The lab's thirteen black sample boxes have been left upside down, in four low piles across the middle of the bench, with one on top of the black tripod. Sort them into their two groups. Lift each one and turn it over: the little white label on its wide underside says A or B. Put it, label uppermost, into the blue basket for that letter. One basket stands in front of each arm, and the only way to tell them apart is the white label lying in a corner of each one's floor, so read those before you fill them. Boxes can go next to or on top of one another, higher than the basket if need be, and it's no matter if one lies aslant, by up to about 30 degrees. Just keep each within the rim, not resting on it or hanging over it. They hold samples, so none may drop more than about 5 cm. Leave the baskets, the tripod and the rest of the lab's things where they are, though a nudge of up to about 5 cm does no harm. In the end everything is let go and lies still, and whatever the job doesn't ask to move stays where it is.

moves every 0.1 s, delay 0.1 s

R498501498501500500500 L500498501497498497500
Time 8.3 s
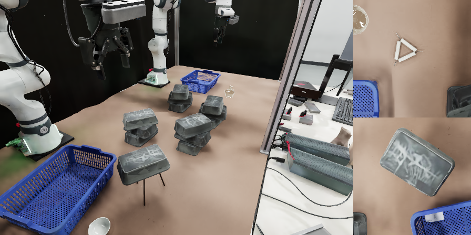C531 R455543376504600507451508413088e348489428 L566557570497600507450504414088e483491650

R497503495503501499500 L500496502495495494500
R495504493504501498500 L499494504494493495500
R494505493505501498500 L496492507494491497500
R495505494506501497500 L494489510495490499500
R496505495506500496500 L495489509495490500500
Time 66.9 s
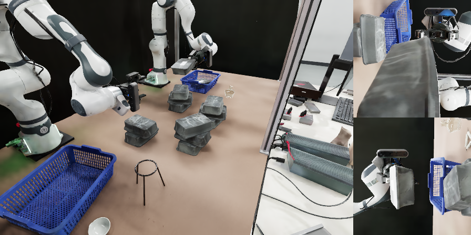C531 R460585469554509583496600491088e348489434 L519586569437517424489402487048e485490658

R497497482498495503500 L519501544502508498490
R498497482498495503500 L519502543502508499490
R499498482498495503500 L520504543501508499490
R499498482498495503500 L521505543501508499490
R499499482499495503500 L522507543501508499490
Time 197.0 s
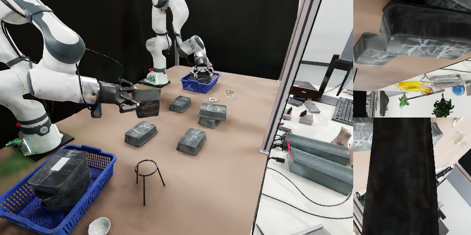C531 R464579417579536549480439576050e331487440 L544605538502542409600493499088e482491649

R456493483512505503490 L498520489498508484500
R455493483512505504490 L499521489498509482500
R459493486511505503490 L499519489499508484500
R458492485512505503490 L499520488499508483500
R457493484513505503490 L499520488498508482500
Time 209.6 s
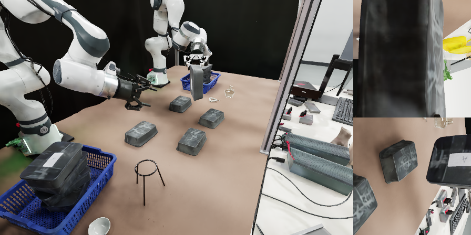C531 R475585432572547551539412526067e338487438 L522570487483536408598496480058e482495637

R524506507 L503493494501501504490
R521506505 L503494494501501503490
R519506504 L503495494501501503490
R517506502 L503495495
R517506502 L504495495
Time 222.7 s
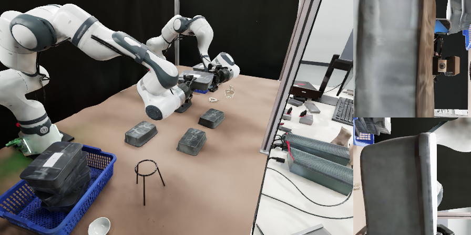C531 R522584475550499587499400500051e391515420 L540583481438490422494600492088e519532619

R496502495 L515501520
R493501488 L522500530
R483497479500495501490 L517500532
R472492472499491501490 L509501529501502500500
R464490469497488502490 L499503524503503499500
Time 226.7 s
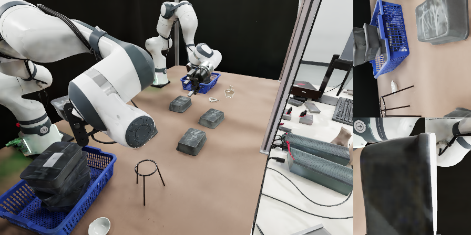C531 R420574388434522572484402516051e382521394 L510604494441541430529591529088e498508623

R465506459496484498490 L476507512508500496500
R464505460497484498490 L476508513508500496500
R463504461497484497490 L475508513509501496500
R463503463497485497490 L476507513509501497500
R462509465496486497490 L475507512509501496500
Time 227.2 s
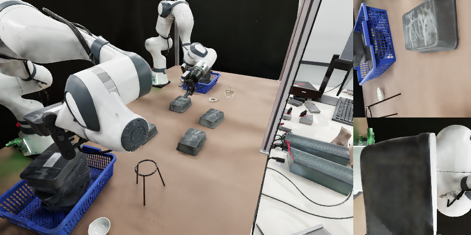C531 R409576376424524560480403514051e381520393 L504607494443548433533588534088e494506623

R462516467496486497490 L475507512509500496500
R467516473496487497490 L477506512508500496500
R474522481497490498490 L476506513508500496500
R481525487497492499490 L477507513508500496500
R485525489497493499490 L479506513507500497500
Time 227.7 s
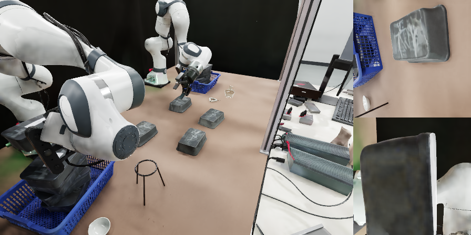C531 R400584368419527552476404513051e379518393 L497611494446556437538583540088e490505622

R488518489497493499490 L483504513506500498500
R490516489497494499490 L486504513506500498500
R492514489497495499490 L487503513506500498500
R493514489497495499490 L487503513505500498500
R494513489497495499490 L487502513505500498500
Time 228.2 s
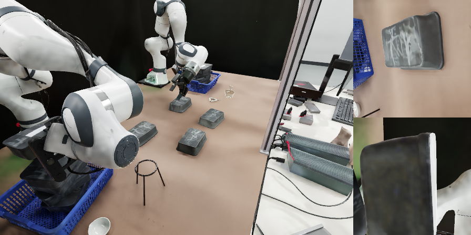C531 R399590368418527551476404513051e379518393 L493612494448559438541581543088e488504622

R494513488497496499490 L488502513505501499500
R494513488497496500490 L488501513505500499500
R495513488497496500490 L489501512505500499500
R495514488497496500490 L489502512505500498500
R495511488497496500490 L490501512505500499500
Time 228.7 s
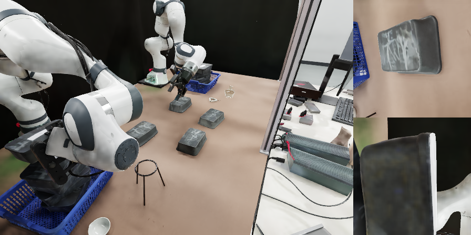C531 R398593369418528550475404513051e379519393 L491613494449561440542579544088e487504622

R495508488497496500490 L491500512504500499500
R495506487497496500490 L493499513503500500500
R496505487497496500490 L494499513503500500500
R496504487497496500490 L494499513503500500500
R497503490498497500490 L495499512503500500500
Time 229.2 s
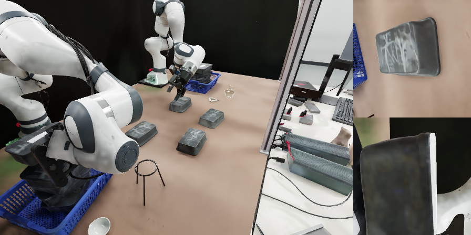C531 R398595367417528548475404514051e379519393 L490614495449562441542578545088e486503622

R498502494 L495498511
R499502497 L497498508
L498499504
hold
hold
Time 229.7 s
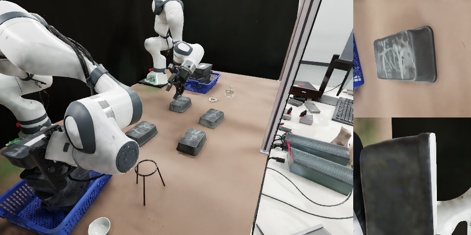C531 R397595366417529547475404514051e379519392 L489613498449563442543577547088e485502624

L501502498
L501501498
L501501498
L501501498
L501501498
L501501498
L501501498
L501501498
R499500500498500495517 L500501498
R498501501495500491517 L500501498
R500501501493500487517 L500501498
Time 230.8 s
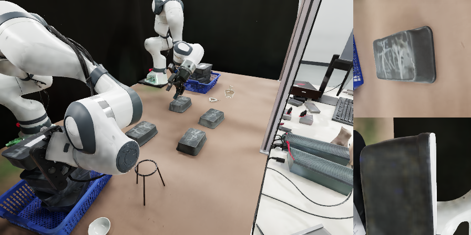C531 R398597365417532546472405515055e378518393 L489613498449563442543577547088e485502624

R500497502491500485512 L500501498
R503493502491500483500 L501501498
R505491503491501483500 L501501498
R510486501494502487500 L501501498
R515483500497502492500 L500501498
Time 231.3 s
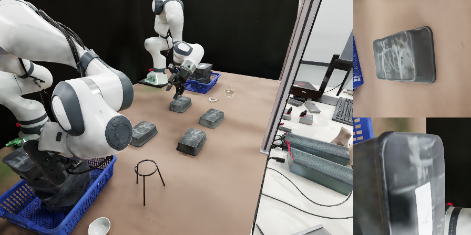C531 R400595361424551539455414525067e373511397 L489613498449563442542577547088e486502624

R520478499499503495500
R525474497501503496500
R525456497501503498500
R524442498502503498500
R530448510502509498500
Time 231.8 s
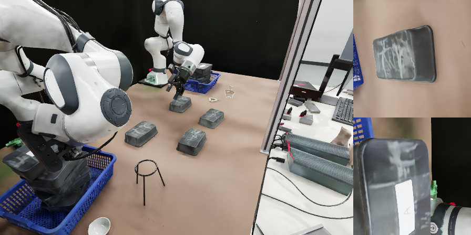C531 R405581360425554539453416527067e372509399 L489614497449563442542578547088e486503623

R536461521501514498500
R534477524501515498500
R533498528500517499500
R532512532500518500500
R532520536500519500500
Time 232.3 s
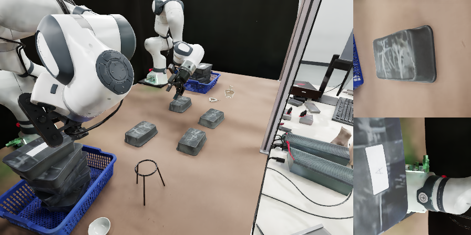C531 R414575368434556551455417534067e373509399 L489614497449563442542578547088e486503623

R532525537500520500500
R530526540500520500500
R528525540499521500500
R528523541499521500500
R527521542498521500500
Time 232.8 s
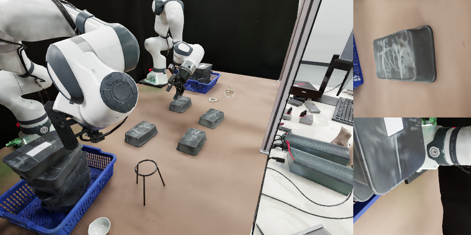C531 R424585379445556562462417542067e374510399 L489614497449563442542578547088e486503623

R525518543498521500500
R524516543498521500500
R523515544498522500500
R523515543498522500500
R523515543498522500500
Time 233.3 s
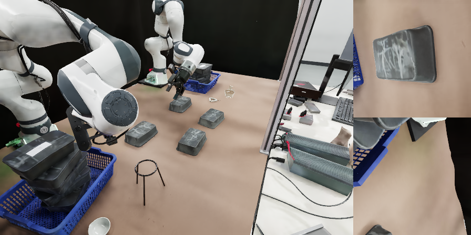C531 R434595393460557572472418550067e373508402 L489614497449563442542578547088e486503623

R523516543498522500500
R523515542498522500500
R524515541498523500500
R524515541498523500500
R524514539498523500500
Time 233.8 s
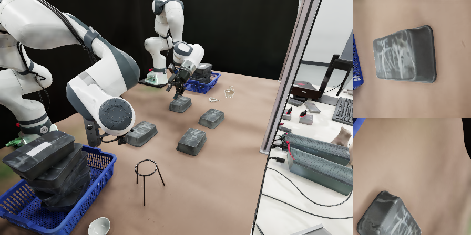C531 R444606408478559578484419557067e371504407 L489614497449563442542578547088e486503623

R524514539498523500500
R525513539498523501500
R523511537499522501500
R518505528499518501500
R516503523499516501500
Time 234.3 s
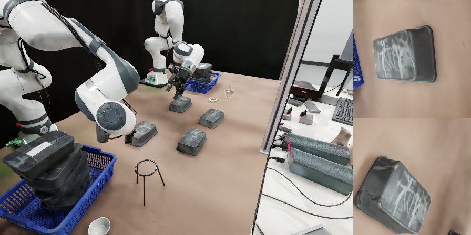C531 R451613420493561579494420560067e370501411 L489614497449563442543578547088e486503623

R516501519499516501500
R516500518500515500500
R514499517500514500500
R513497514500513501500
R512495512500512501500
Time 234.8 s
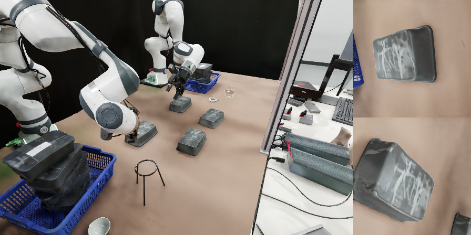C531 R455618426501562579501421562067e369500414 L489614497449563442543578547088e486503623

R511494510500511501500
R511494510500510500500
R511494510500510500500
R511494510500510500500
R510493508501510501500
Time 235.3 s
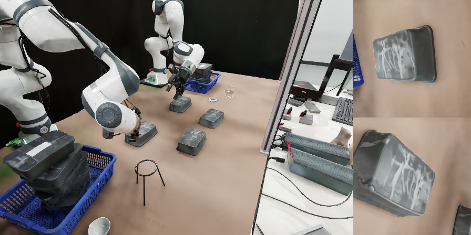C531 R456619428504562578503422562067e369500414 L489614497449563442543578547088e486503623

R508491505501509501500
R507490503501508501500
R507490502500507500500
R507490502500507500500
R507490502500507500500
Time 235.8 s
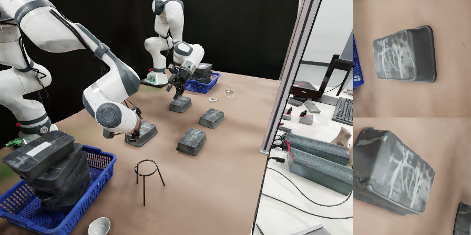C531 R457619429507562578505421561067e369499415 L489614497449563442543578547088e486503623

R505491502500506501500
R502493501500504501500
R501497500
hold
R500502499
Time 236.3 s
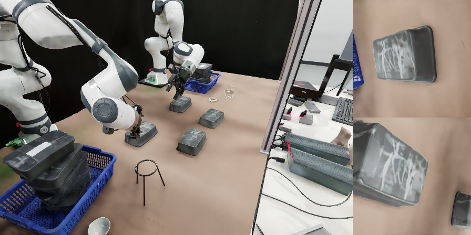C531 R458616430510562578508422561067e367498417 L489614497449563442543578547088e486503623

R501502499
R501502500
R502501500
R502501500
R502501500
R502501500
R502501500
R502501500
R502501499498485482521 L498501499500499500460
R502501499496471464521 L496503498500499500460
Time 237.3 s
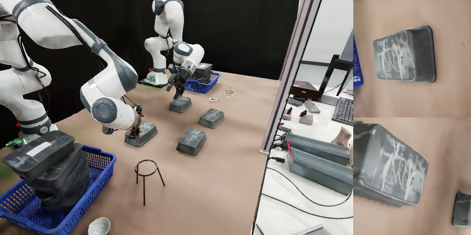C531 R458617430510562578497422562074e367498417 L489614497449563442543577547079e486503623

R502501499494460450520 L495505497500499500460
R501502499494455444507 L495507496500498500460
R501502499493453441500 L495508494500497500460
R501502499493454442500 L496510492499496500460
R500502498495466457500 L498509492499496500464
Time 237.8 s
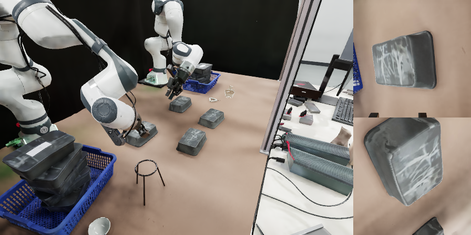C531 R459616430510562578421457544088e367498417 L486615497448563442542577547014e485503623

R499502499495465457500 L498510491499497500480
R499502499494461452500 L498511491499497500492
R499503499493456446500 L497512489499496500500
R498503498492453443500 L496514489499496500500
R498504498492452442500 L496515488500496500500
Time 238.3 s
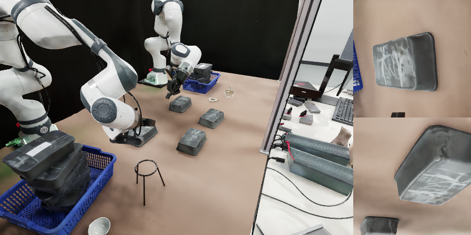C531 R459616430511562578401514503088e367498416 L484616497449563442542578547000e485503622

R497504498492451441500 L496515488500496500500
R496507499493460453500 L497515488499496500500
R495510499495468465500 L497514487499496500500
R494512500496474474500 L497514487499496500500
R493514501496476478500 L497514487499496500500
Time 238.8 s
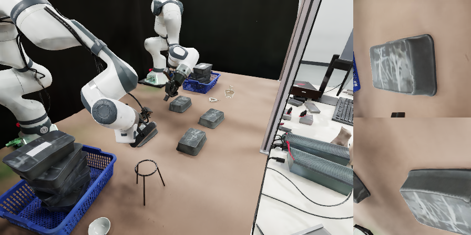C531 R459617431510561579437565458088e367499414 L481619496450563441541578548000e484504621

R493514500496477479500 L497514486499496500500
R494514500497477480500 L497514486499496500500
R494513499497477480500 L497514485499496500500
R495513498497477480500 L497514485499496500500
R497513498498478480500 L497514484499496500500
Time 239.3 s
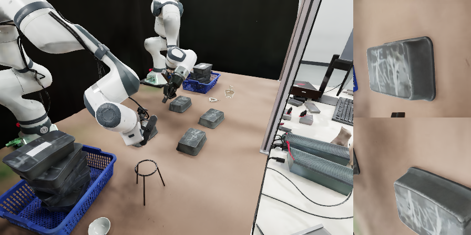C531 R457621433507561579467576444088e369500413 L479622495451563440540577549000e484505619

R497512498498478480500 L497514483499495500500
R498512498498477480500 L497513483499495500500
R498512498498477480500 L497514483499496501500
R498512498499477480500 L497514483499496501500
R498512498499478480500 L498514483499496500500
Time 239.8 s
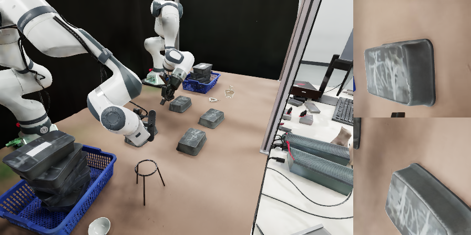C531 R456624435503561579498579439088e371502411 L476625494451563439539578549000e484506617

R498513498499478480500 L498514483499496500500
R498512498499478479500 L497514483499495500500
R498512498500477479500 L497514484499495500500
R498512498500477479500 L497514484499496500500
R498512498500478480500 L497514484499496500500
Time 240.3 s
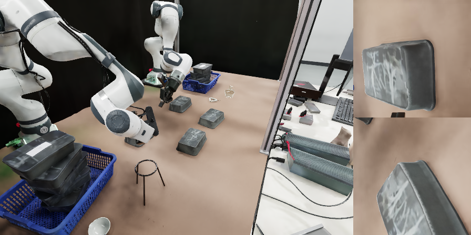C531 R455628436499561579536574443088e373504409 L474628493453563438538578550000e484508615

R498512498501478480500 L498514484499496501500
R498511498501478480500 L498514484499495501500
R498511498501477479500 L498514484499495500500
R499511498501478479500 L497515484500496500500
R499511498501478479500 L496515484500496500500
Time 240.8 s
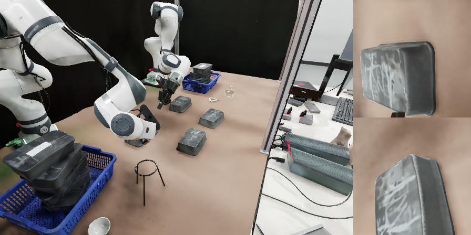C531 R454632438495561579565562456088e375506407 L472630491453562437537578550000e484510613

R498511499502478479500 L496514484500496500500
R498511499502478479500 L497514484499495500500
R498511498502478479500 L497515485499495500500
R499512498502478479500 L497515485499495501500
R499511498502478480500 L497515485500496501500
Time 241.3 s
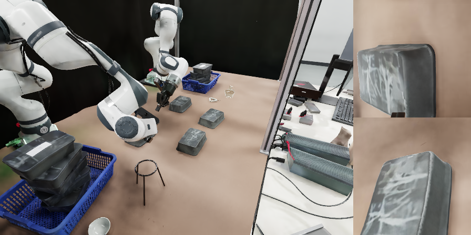C531 R453635439492561579587543476088e376509404 L469633490454562436536578550000e483512611

R499511499503478480500 L497515485500496500500
R500511499503478479500 L497515485500495500500
R500511499503478479500 L496515485500495500500
R499511498504478479500 L496515486500496500500
R499510498504478480500 L496515486500496500500
